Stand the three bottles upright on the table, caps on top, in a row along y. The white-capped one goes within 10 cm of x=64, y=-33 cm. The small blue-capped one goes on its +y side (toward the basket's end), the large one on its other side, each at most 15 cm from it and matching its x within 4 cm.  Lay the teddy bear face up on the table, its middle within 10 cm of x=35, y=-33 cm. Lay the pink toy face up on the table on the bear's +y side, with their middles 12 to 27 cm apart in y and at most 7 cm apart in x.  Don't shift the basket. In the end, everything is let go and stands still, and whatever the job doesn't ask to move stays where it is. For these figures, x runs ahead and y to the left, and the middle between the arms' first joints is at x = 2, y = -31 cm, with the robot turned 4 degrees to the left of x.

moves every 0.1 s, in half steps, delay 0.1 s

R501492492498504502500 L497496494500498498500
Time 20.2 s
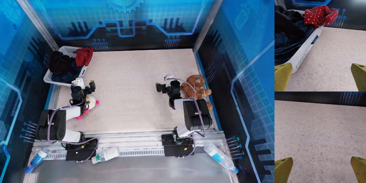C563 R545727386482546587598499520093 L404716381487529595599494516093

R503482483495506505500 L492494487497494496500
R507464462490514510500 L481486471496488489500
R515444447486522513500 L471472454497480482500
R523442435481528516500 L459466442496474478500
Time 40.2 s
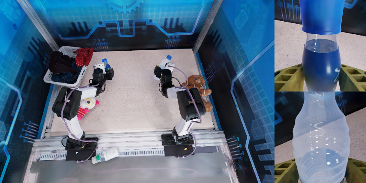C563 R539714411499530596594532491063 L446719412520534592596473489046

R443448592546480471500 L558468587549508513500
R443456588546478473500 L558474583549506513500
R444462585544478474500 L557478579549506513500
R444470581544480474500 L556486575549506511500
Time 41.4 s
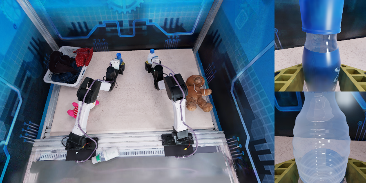C563 R523723433480513597598502520063 L463729434527510596596497473046

R495478515523500504500 L511490506521502494500
R497484515521502504500 L509496506519502494500
R497486515521502504500 L509500504517502493500
R498490513519502505500 L509504503515500493500
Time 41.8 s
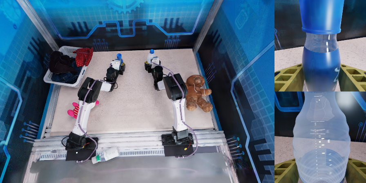C563 R522724433479510597598502521063 L463730435527507596596498473046

R498494513519502503500 L509510503513500494500
R498496513517502503500 L509512503511502496500
R498496513515502503500 L508512501509502496500
R498496511513502502500 L508512501508502497500
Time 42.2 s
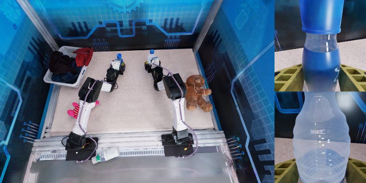C563 R522724433479507598598502521063 L463730435527505596596498473046

R498496511511502502500 L508514499508500497500
R498496511511502502500 L508512501508500497500
R498496511511502502500 L508512501508500497500
R498496511511502502500 L508512501508500497500
R498496511511502502500 L508512499508502497500
R498496511511502502500 L508512499508502497500
R499496508511502502500 L506512499506500497500
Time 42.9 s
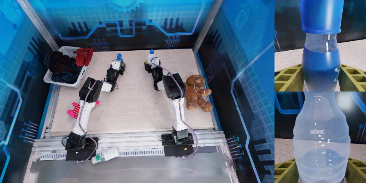C563 R522724434479506598598502521063 L463730435527503596596498473046

R501496504508502501500 L506512499
R502496502 L506512499
R502496500 L506512499
R502496502 L506512497
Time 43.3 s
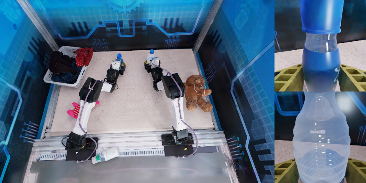C563 R522724435479504598598502521063 L463730435528502596596498472046

R502496502 L504512497
R502496502 L502512498
R502496502 L502512498
R502496500 L502512498
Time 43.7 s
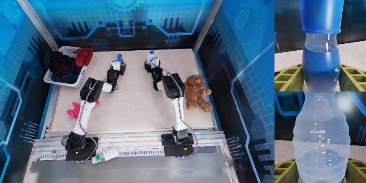C563 R522724435479503598598502521063 L464730435528500596596497472046

L502512498
L502512498
L502512498
L502510498
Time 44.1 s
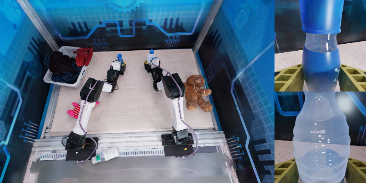C563 R522724435479503598598501521063 L464730435528499596596497472046

L502512500
L502510500
L502510500
L500510498
L500510498
R502498502500502500531 L500510498496500501538
R502498502500502500531 L500510498496500501538
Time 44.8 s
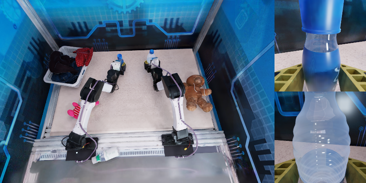C563 R521724435479503598598501521069 L464730435528499596596497472054

R502498502500502500518 L498506500498500500522
L496494501
R502498502 L494486503
R502498502 L494484503
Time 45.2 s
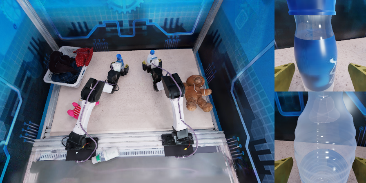C563 R521724435479503598598501521093 L465733435529502596596498472084

R504496497 L494482501
R503494493 L493482497
R506482479 L490476488
R510472464500498500500 L488470480502500498500
R512450445 L484456468
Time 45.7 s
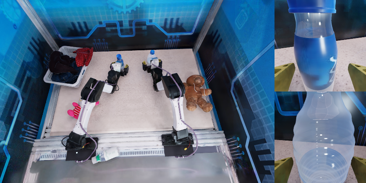C563 R522727432480506598598501520093 L464736433528505596596498472084

R513408437507496503500 L483428464508502497500
R508396456513496504500 L490404477513502494500
R504396453513494504500 L489388475517502493500
R501418441506492501500 L488378470519504492500
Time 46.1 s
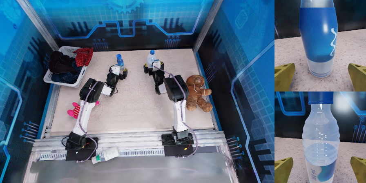C563 R524718425479504598598501520093 L462737428528509595596498472084

R494436420497488494500 L486372458517504493500
R482436414496484491500 L486362454519506492500
R468446412493480485500 L484358454519506492500
R462466411489478482500 L484366454517506493500
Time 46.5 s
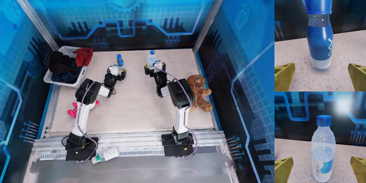C563 R524710415477505597597499523093 L460731422529511595596498471084

R459486410484478477500 L478378455511506494500
R459498408481476475500 L474390456506504497500
R459502408481476473500 L465404455500504498500
R459508408479476473500 L461414454494504501500
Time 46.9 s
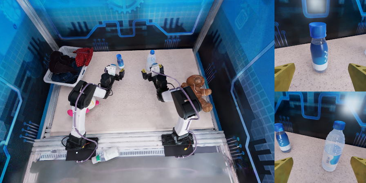C563 R517706401468513594594490533093 L458719415531510594595498469084

R459512406479476471500 L453428456490504502500
R460518406479476471500 L443436457485502505500
R464522405476478470500 L440444458483502505500
R467526406476478470500 L439450456479502508500
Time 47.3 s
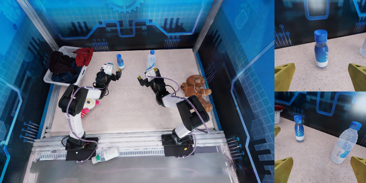C563 R510704390460521589588482544093 L454712410532517593595497468084

R471528406476480470500 L440456452477502508500
R477532405476482468500 L440462450475502509500
R481536404478482467500 L440468448475502511500
R483536406477482465500 L439472446474504511500
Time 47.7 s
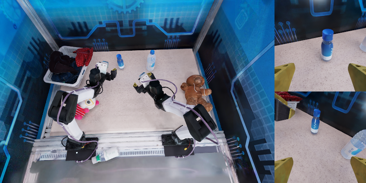C563 R500705375451534580577475558093 L445707404531530590595497469084

R483532408478484467500 L439474444474504511500
R486530409480484467500 L439468446473504509500
R484518411482484469500 L442460448477504508500
R483506418484484470500 L444450451479504508500
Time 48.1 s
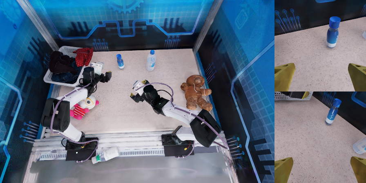C563 R494710360448550570565470570093 L437708398528547584595498469084

R483496420485484472500 L446442451483504507500
R485496419485484472500 L448440450483504507500
R489500417485484472500 L448442447483504507500
R491504416484486470500 L448446447481504508500
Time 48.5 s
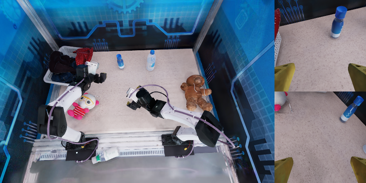C563 R487710347447561559551467579093 L429704393526558577595498470084

R493504416484486470500 L452448446483504507500
R493504418485488472500 L456450447485504505500
R496512420484488470500 L467454453491504504500
R496520421484488468500 L475454462494504501500
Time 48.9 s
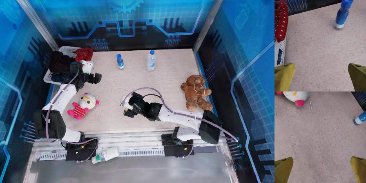C563 R481709334447569550536465587093 L422703388523568570595498470084

R498520421482488467500 L485456472
R498516423484490468500 L488452480506504499500
R498514421484490468500 L491452485510504498500
R500514421484490468500 L492450487512502498500
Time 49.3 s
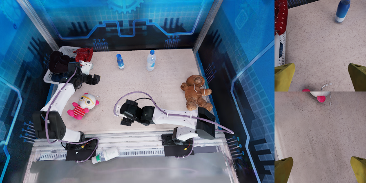C563 R475711320452578539521467592093 L422703385523572566595498468084

R500514423486490466500 L492448491514502497500
R503514424486490466500 L490448492513500496500
R503514424486488466500 L490448492513500496500
R504514424486488466500 L490448492513500496500
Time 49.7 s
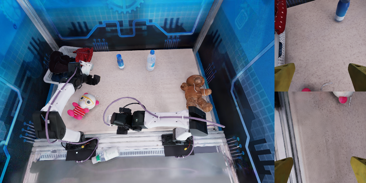C563 R469712308458586531507470595093 L422703385524572565595498468084

R504514422484488466500 L490448492514500497500
R505514418481486465500 L492448491514500497500
R505516416481486465500 L495452493512500498500
R507516415481486463500 L495460495510502498500
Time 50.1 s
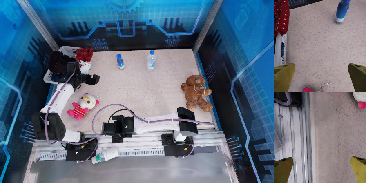C563 R463713295466591523494474596093 L421701385524570567595498468084

R507518417483486462500 L495464495510502498500
R508518419483486462500 L495464495510502498500
R508520421483486460500 L495464497510500498500
R508520423483486460500 L495464497510500498500
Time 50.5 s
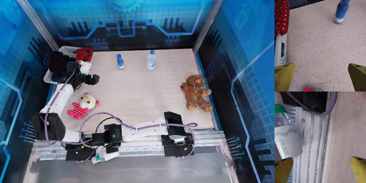C563 R456716282474595514481480596093 L421701385524571567595498468084

R511520429483488460500 L495464497510500498500
R518516440485490462500 L495464495510500498500
R526514451487490464500 L495464497510500498500
R535508471490494469500 L495464497510500498500
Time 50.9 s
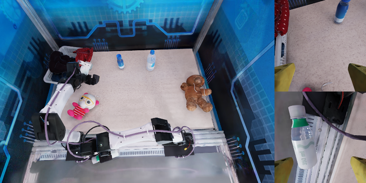C563 R449718272481598508473487595093 L421701385524571567595498468084

R538508477491496471500 L495464497510500498500
R537506481493496471500 L495464497510500498500
R531508478493494473500 L495464497510500498500
R533510478493494475500 L495466497508500499500
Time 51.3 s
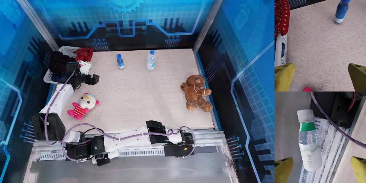C563 R446719269485599505470491595093 L421700384524570568595498468084

R539510481493494473500 L498476498506500499500
R538504485493496475500 L500488498
R534504488494496477500
R536506487494496477500
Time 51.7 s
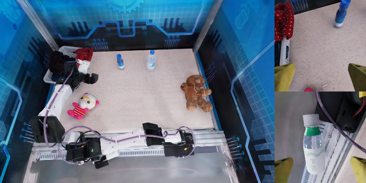C563 R445720266488599503468493594093 L421697384524567570595499468084

R538506487496496476500
R541506489496498476500
R544504494496498478500
R546502498496500478500
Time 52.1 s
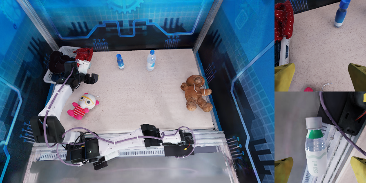C563 R445720265489599502466494594093 L421697384524568569595499468084

R545502500496500480500
R545502500496500480500
R543502500496500480500
R542502498496500480500
R543502500496500480500
R543500500496500480500
R543502500496500480500
R543502500496500480500
R543502500496500480500
R543502500496500480500
R543502500496500480500
R539500501499500482500
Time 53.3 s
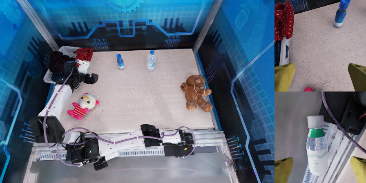C563 R446720264491600501466496594093 L421697384524568570595499468084

R533500502499500486500
R523500504500500490500
R517498503501500492500
R515498503501500494500
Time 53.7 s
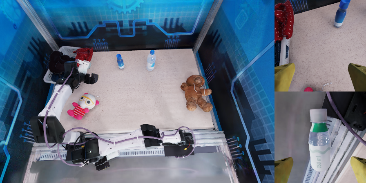C563 R448721264495600500466498594093 L421697384524568570595499468084

R515498503501502494500
R513498504
R513498504
R513498504
R513498504
R513498504
R513508504501500492500
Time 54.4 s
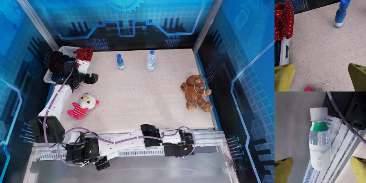C563 R449721264496600500466498594093 L420697384524568570595499468084

R511518504502500487500
R511544502503498481500
R509568503506494477500
R511584504504494479500
